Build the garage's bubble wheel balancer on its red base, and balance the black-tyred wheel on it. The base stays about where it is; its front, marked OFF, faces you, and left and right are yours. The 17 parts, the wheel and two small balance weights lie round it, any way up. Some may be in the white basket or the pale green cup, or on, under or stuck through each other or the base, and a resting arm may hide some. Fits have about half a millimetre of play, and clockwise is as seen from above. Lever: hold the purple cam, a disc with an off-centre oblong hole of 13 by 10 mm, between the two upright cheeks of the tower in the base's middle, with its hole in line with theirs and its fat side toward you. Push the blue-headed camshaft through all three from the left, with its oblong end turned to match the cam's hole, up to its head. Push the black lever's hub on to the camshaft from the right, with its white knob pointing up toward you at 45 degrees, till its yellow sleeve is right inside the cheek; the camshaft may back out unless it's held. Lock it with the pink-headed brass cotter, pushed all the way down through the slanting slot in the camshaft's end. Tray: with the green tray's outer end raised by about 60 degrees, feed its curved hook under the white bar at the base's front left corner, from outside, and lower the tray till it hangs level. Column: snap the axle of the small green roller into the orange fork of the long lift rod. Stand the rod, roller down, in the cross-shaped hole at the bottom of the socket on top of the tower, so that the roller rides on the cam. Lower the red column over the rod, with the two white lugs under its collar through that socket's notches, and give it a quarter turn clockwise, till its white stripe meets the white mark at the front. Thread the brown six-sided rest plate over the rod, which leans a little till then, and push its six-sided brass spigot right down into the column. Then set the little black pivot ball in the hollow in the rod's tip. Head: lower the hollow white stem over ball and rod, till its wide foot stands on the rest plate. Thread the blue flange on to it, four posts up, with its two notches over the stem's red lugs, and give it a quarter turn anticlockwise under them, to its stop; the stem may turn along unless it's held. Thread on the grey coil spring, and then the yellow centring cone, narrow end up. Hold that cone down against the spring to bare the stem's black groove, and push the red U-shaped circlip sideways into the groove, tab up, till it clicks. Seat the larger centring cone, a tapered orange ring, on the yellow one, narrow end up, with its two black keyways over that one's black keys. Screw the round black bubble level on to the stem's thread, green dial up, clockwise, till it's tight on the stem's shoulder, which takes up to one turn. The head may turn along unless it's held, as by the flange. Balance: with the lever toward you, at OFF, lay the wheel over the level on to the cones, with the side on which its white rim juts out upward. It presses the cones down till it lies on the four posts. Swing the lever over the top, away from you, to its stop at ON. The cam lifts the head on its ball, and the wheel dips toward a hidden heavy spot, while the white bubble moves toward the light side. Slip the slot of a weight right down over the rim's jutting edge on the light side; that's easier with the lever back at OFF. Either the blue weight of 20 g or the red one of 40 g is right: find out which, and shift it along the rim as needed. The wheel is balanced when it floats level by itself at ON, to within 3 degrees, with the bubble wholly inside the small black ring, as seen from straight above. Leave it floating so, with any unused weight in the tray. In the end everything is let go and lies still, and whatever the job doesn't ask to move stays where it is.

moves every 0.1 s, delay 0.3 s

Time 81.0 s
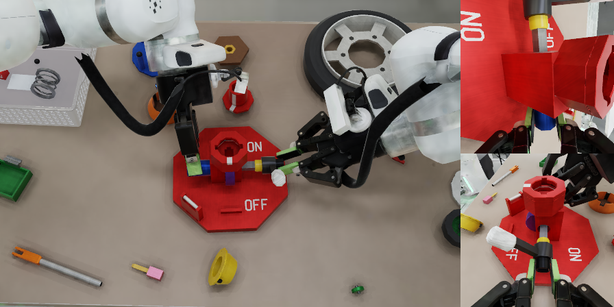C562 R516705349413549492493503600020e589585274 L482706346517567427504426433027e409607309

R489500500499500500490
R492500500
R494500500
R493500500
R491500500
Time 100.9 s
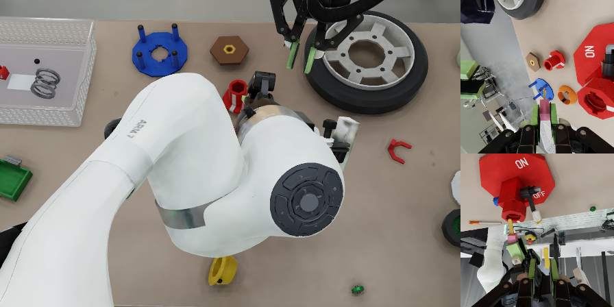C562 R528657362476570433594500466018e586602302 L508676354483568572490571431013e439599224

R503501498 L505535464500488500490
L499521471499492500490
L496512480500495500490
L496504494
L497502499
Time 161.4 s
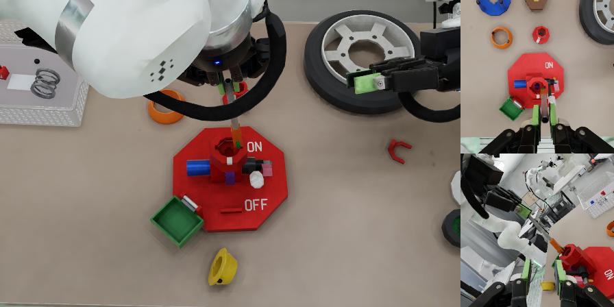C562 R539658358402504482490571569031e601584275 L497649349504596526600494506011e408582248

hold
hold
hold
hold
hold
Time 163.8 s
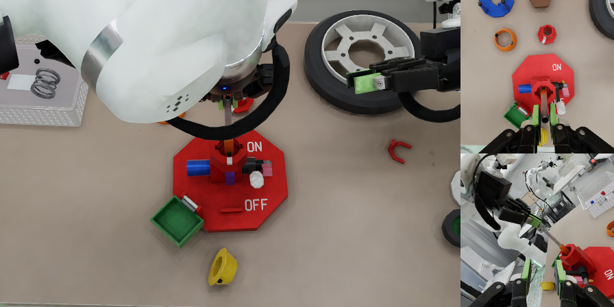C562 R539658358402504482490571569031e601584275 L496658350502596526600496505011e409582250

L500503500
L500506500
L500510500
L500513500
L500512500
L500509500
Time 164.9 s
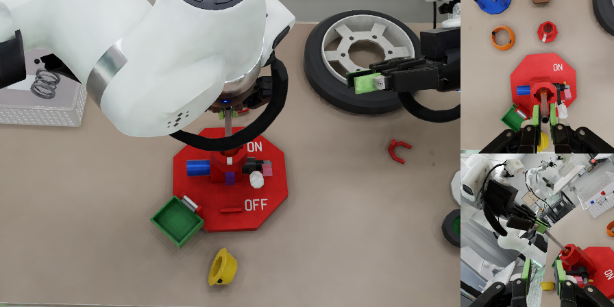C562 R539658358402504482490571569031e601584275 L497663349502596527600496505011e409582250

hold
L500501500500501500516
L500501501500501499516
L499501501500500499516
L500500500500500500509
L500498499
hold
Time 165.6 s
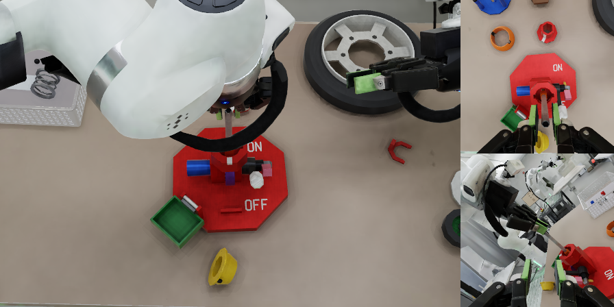C562 R539658358402504482490571569031e601584275 L496664350503596527600496505027e409582250

hold
hold
hold
hold
hold
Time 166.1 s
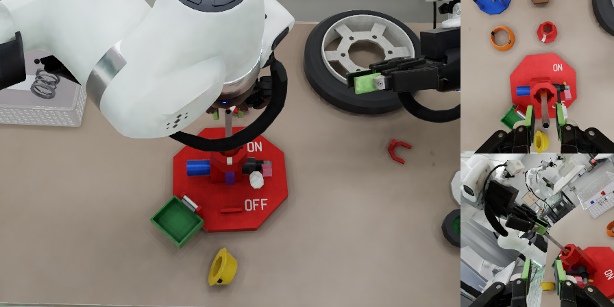C562 R539658358402504482490571569031e600584275 L496664350503596527600496504027e409582250

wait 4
R495506503502501498519 L500495498
R491511506505502495519 L500490497
R481523513509504488517 L496478494
R474531519513506483509 L493470491
R469535521515507481500 L476470491
R469537520515507481500 L462476491
R471538522515507481500 L448487493
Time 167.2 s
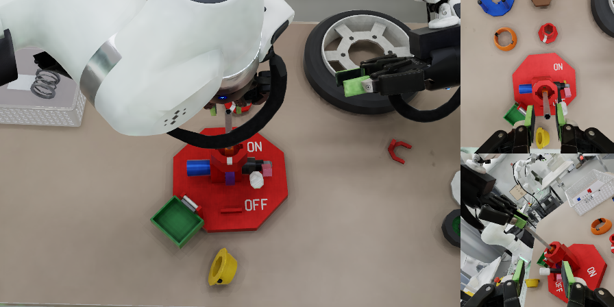C562 R533667364403522488504562578050e598584274 L495656348502596528600496504027e408582244

R470537522515507481500 L445494492
R470537523515508481500 L443500491
R471538524515508481500 L443503492
R472536524514507482500 L447509492
R472534523514507483500 L450513493
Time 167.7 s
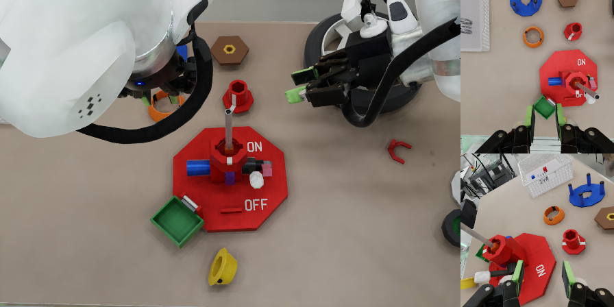C562 R517687375417555510532531590050e591584273 L468648345502596527600497505027e402585227

R481524518510505488500 L467513495
R488516510507504492500 L480510497
R499504506503502497500 L495505499
R501500502
hold
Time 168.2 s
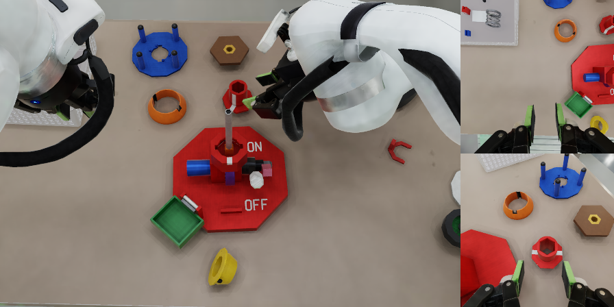C562 R505702385437571531545501589050e581589281 L446654342502596527600497505027e397589215

hold
hold
hold
hold
hold
hold
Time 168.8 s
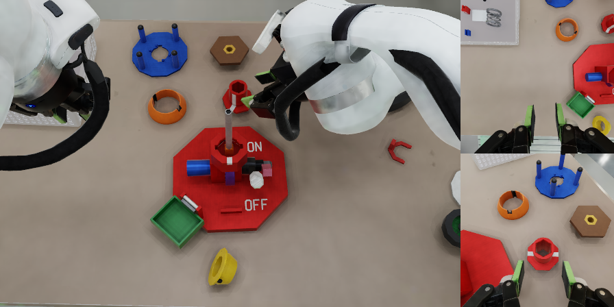C562 R505702385437571532545500589050e580589282 L446654342502596527600496504027e396589214

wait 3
R497502501
R495505503
R491510506
R489513508
R488513507
R489511507
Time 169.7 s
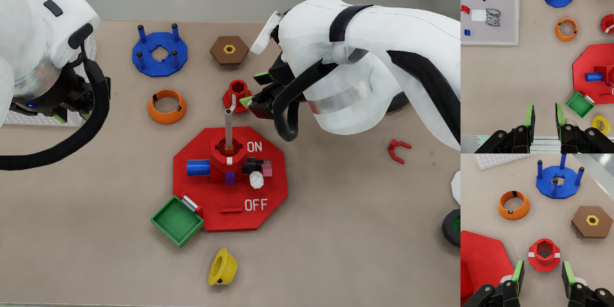C562 R503705386437571531545501589050e578591283 L446654342503596527600496504027e396589215

R490510507
R490510507
R493508505
R495505504
R498502502500500500460
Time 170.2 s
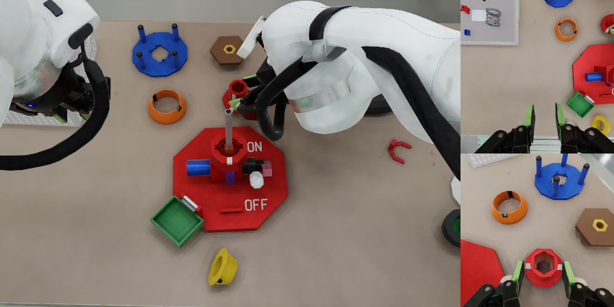C562 R499710388437571531545501589050e575594288 L446654342503596527600496504027e396589215

R498501502500500500460
R499501501500500500460
R499501501500500500460
R499501501500500500465
R499501501500500500465
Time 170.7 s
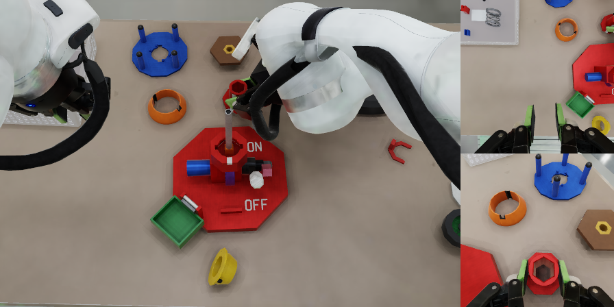C562 R498711389437571531545501589035e574595289 L446654342503596527600496504027e396589215

R499501501500500500465
hold
hold
hold
R500496500 L492500500
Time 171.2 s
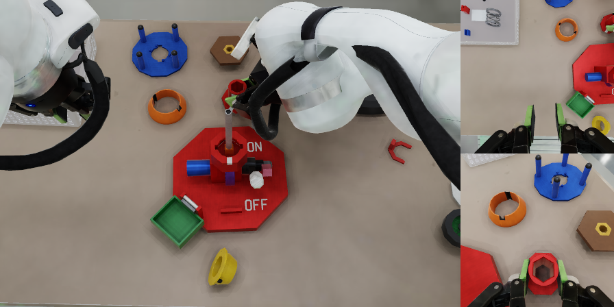C562 R497711389437571531545501589035e575595289 L446654342503596527600496504027e396589214

R500491500 L484500499
R500474499498502502490 L464500498
R500459498496503503490 L451500497
R501445494492504505490 L442500498500500499500
R502443492488507506490 L443500498
R502441490488509503490 L443500498
R501441487488510500490 L443500498
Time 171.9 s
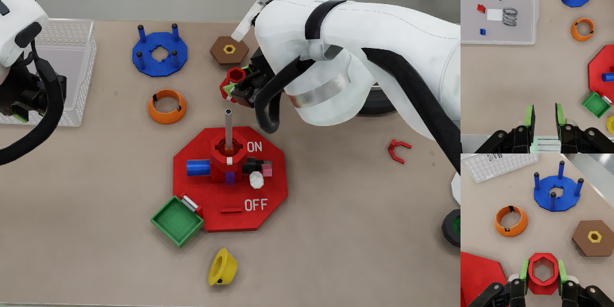C562 R497694389435570529550511586035e579590281 L424654342503596527600495505027e393592209

R499444483490513497490 L444500498
R501466489495509497490 L468500498
R502469488496509496490 L470500498
R503481493497507498490 L483500498
R502467486499510496490 L480500498
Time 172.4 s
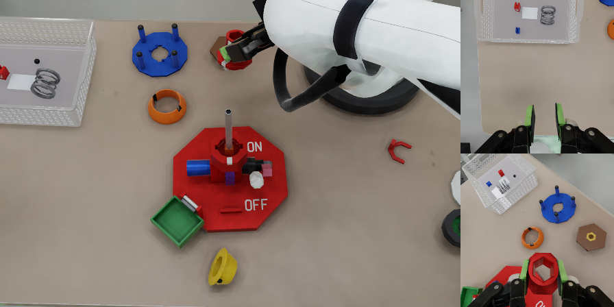C562 R496669383441575529565524572035e586583268 L399654342503596527600495505027e391594205

R501477485499509497490 L495499498
R500471481499512494490 L489500499
R501477486499510496490 L491500499
R503475481502513494490 L494499499
R503484483502512496490
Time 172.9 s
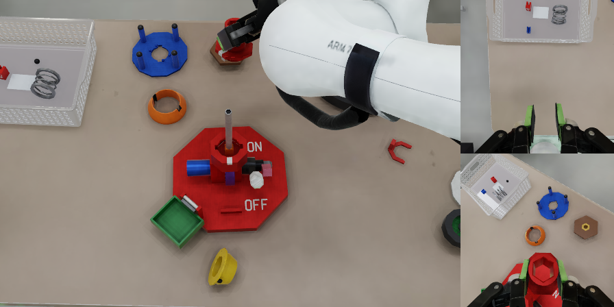C562 R496656377452580536578521558035e590581258 L392654342503596527600495505027e391595205

R501481475503515494490
R503485483502511496490
R503487476505514495490
R503496483504511498490
R502496473507515495490
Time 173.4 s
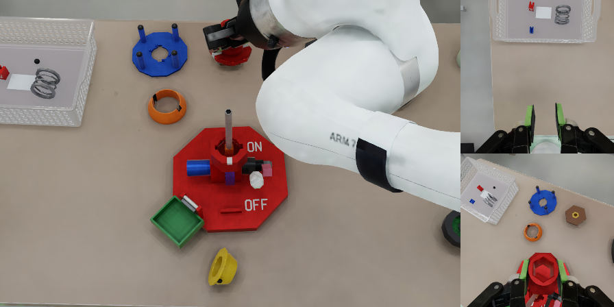C562 R496647368467582547590512542035e593580249 L391654342503596527600495505027e391595205

R502500471509519496490
R502506465513522495490
R502510475510515497490
R504507491507509498490
R502500500503504500490
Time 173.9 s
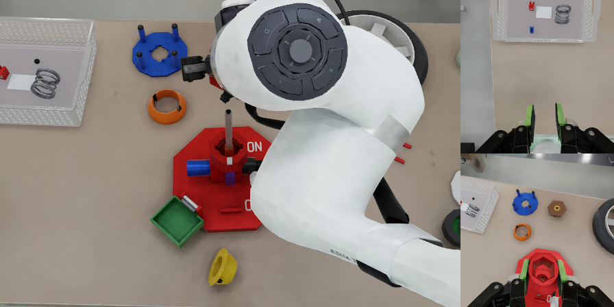C562 R495649351491575566599502512035e592581238 L391654342503596527600495505027e391595204

hold
R502498500
R503497501
R502497500
R501498499
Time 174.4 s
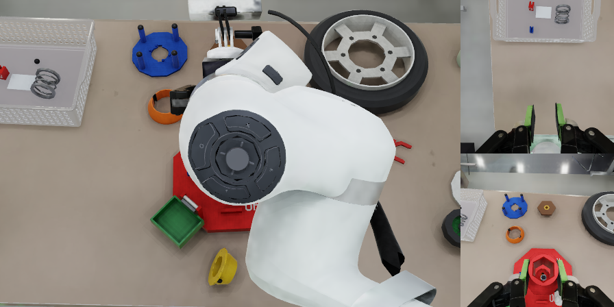C562 R495650350495572569600501506035e590582233 L391654342503596527600495505027e392595204

hold
hold
hold
R501503499
R501507498
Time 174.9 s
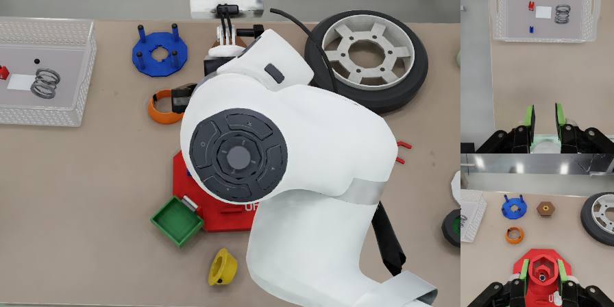C562 R496650350496572570600500506035e590582233 L391654342503596527600495505027e392595204

R500514496
R499519496
R499526499
R498531503
R498534505
R498533504
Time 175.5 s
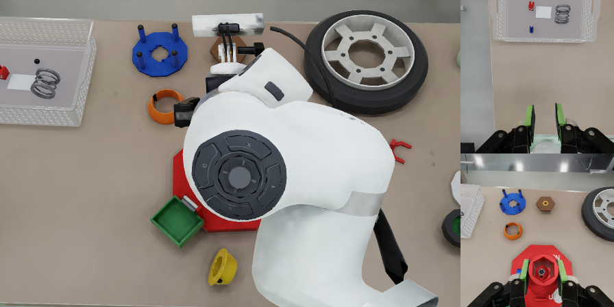C562 R496658348496572569600500506035e589582234 L391654342503596527600495505027e392595204

R498519502
R498516502
R499516502
R498521502
R498514503
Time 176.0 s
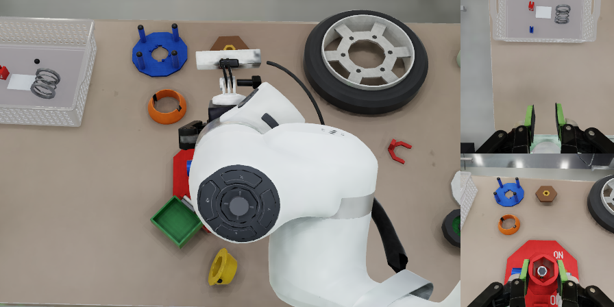C562 R496672349496572570600500506035e585581240 L391654342503596527600495505027e392595204

R498509502
R498508501
R498509501
R499508502
R498505501
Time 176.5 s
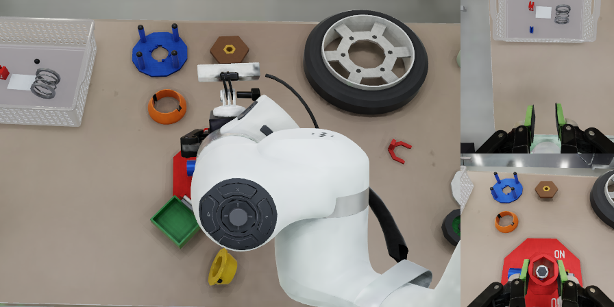C562 R496679350496572570600500506035e584581243 L391654342503596527600495505027e392595204

R498505500
R499506500
R499505501
R499505501
R500506500
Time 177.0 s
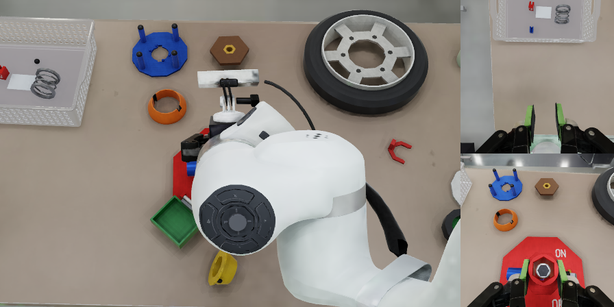C562 R496681350496572570600500506035e583581246 L391654342503596527600495505027e392595204

R500504500
R500502500
hold
hold
hold
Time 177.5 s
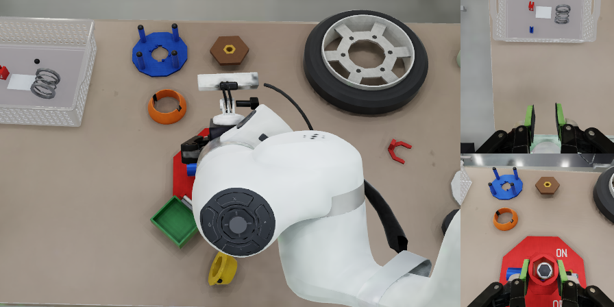C562 R496682350495572570600501506035e583581247 L391654342503596527600495505027e392595204

hold
R500502500
R500503500
R500504500
R500505500
R500504500
R500503500
R500502500
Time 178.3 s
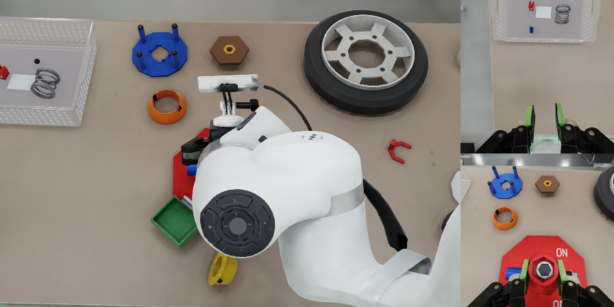C562 R496684350495572570600501506035e583581248 L391654342503596527600495505027e392595204

R500502500
R500502500
R500502500
R500502500
R500502500
R500502500
R500502500
R500502500
R500502500
R500502500
R500502500
R500502500
R500502500500504500490
R501502500500508500490
R501502500500514499490
R502502500499517500490
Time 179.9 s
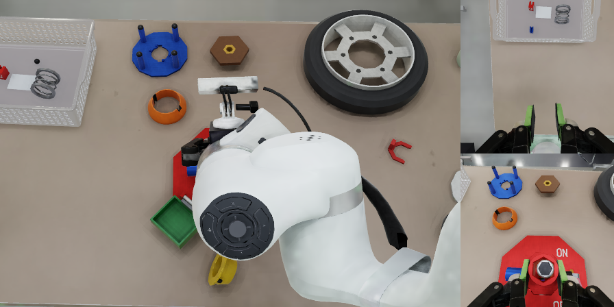C562 R496684350498571570600501502035e582582251 L391654342503596527600495505027e392595204

R501502500499519499490
R502502500499519500490
R501502500500519499490
R501502500500518499490
R501501500500518499490
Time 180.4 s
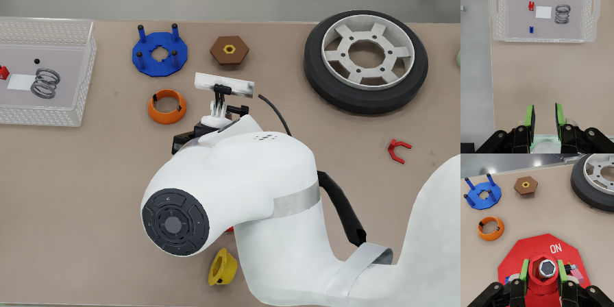C562 R497684350518571568596501473035e581583261 L391654342503596527600495505027e392595204

R501501500499518500490
R502501500500518500490
R501502499499519500490
R501502499499519499490
R501502499499519499490
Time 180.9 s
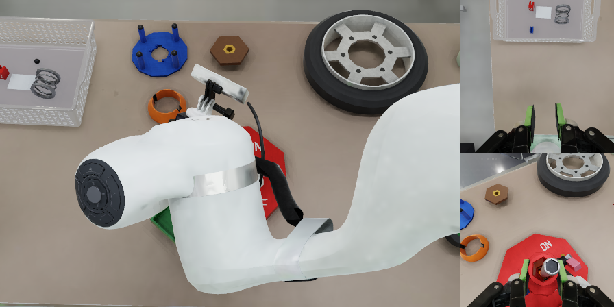C562 R497684350540571558582501443035e576589278 L391654342503596527600495505027e392595204

R501502499500518499490
R501502499500518500490
R501502499499519500490
R501502499499519500490
R501502499499519499490
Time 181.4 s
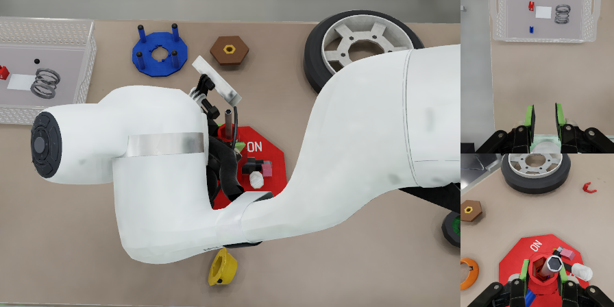C562 R498684349557571541558501418035e568598288 L391654342503596527600495505027e392595204

R501502499500518499490
R501502499499518499490
R501502499499519500490
R501502499499519500490
R500502499499518499490
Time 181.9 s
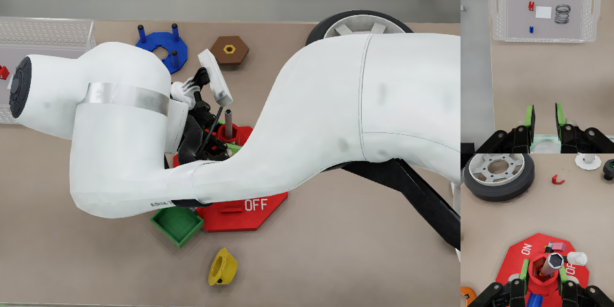C562 R498684349568571517523501403035e558608294 L391654342503596527600495505027e392595204

R500502499500514499490e484513499
R500502499500511499490e487508496
R500502499500506500490
R500502500
hold
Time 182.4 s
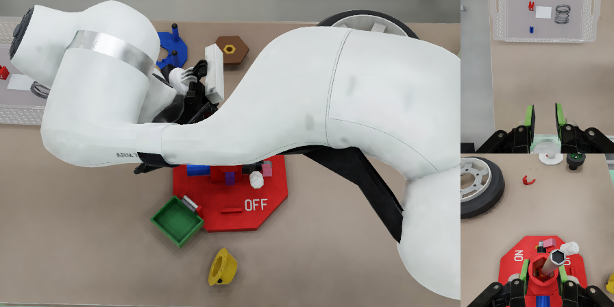C562 R499684348570571499498500400035e552615296 L391654342503596527600495505027e392595204

hold
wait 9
R500502500500500500516
R500502500500500500516
R500502500500500500516
R499500500500500501511
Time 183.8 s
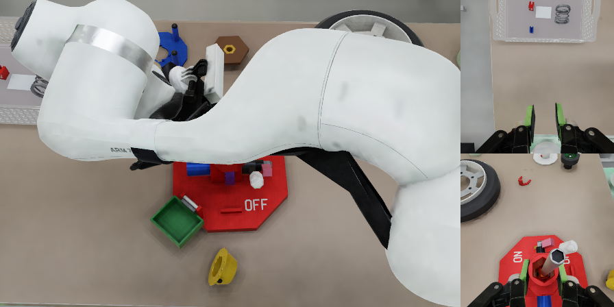C562 R499684348570571498497500400035e551616296 L391654342503596527600495505027e392595204

R499498499
R500498499
hold
hold
hold
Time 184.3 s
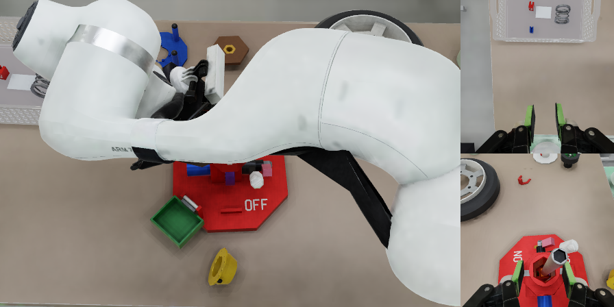C562 R499685348570571498497500400051e551616296 L391654342503596527600495505027e392595204

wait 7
R496496500
R492492500
R484482500
R477475501
R482464501 L506503503500501500540
R490458500 L511505507501502500540
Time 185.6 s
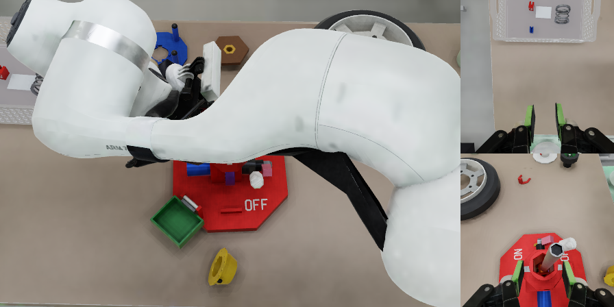C562 R494680348569572498497500400051e546620294 L391654342503596527600495505027e391594205

R509450500 L527513519502504499540
R523446498 L537518527502505499540
R538449497 L546523532502505500536
R546457495 L546522533503505500528
R554472494e557432481 L547521533504506499519
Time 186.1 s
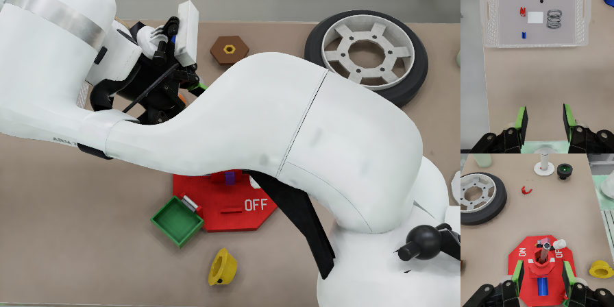C562 R494658348570571498497500400051e542623288 L400658348505596529600495499055e391592210

R556479494e553441470 L547521533504506499511
R560486492 L547521534503506499500
R561491491 L548521534503506499500
R561500492 L547521534503506499500
R560502493 L548522533503506500500
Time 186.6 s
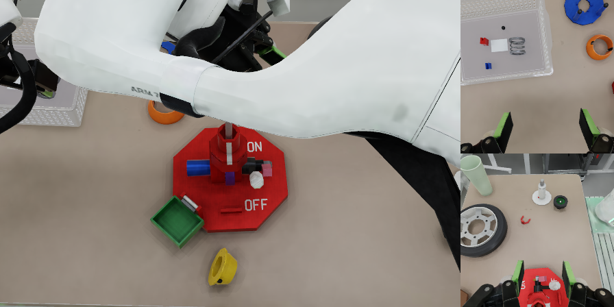C562 R521640345570572497496500400051e565595280 L425670365509594534599495487082e393584231

R542503494 L547521533503506500500
R527503496 L546520534504506500500
R509503498 L546521534504506500500
R503502500 L547522534503506500500
L548522534503506500500
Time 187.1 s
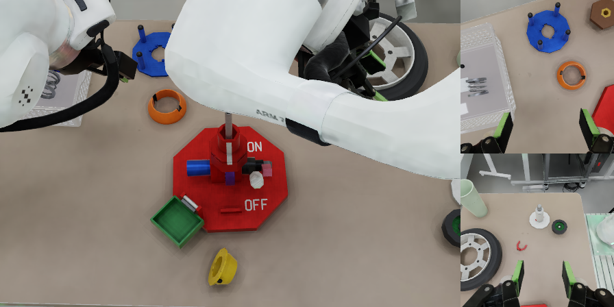C562 R547640342570572498497500400051e582583264 L452683383515591539596496473082e401582259

L547521535503506500500
L547521534504506500500
L547521534504506500500
L545521533503506500500
L544520532503505500500
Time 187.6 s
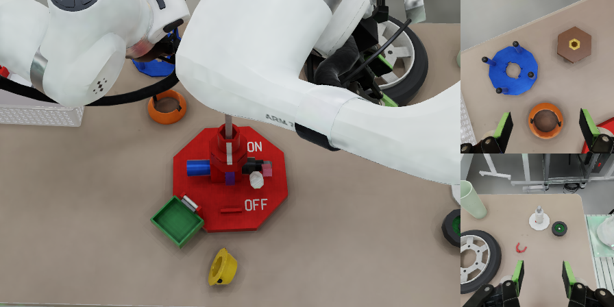C562 R547640342570572498497500400051e583583263 L474694399520589542593497463082e408589282

L531513524503504500500
L520509515502502501500
L506503506
L502500503
hold
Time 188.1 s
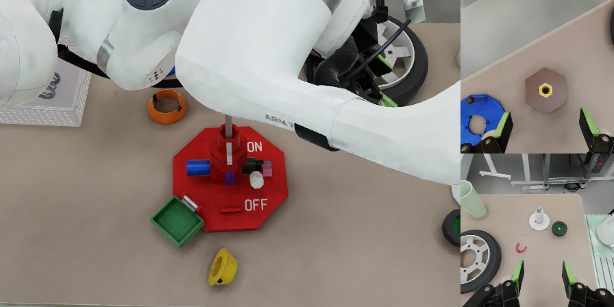C562 R547640342570572498497500400051e583583263 L493703412524587544589499455082e417599298

hold
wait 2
L502504502
L503508504
L505517509
L507521512
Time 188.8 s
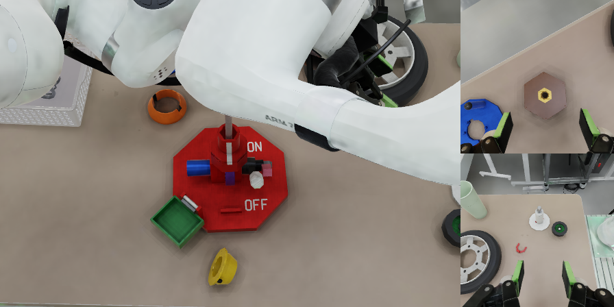C562 R547640342570571498497500400051e583583263 L494703412523587544589499455082e418602300

L506520511
L506515509
L503508506
L502505504
L501502502
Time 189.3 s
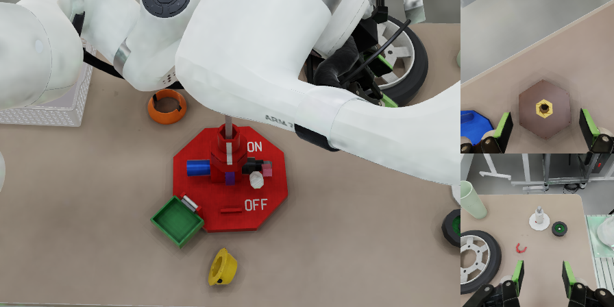C562 R547640342570571498497500400051e583583263 L496713417523587544589499455082e421607304

hold
L501500501500500500460
L500501500500500500460
L500501500500500500460
L500500500500500499460
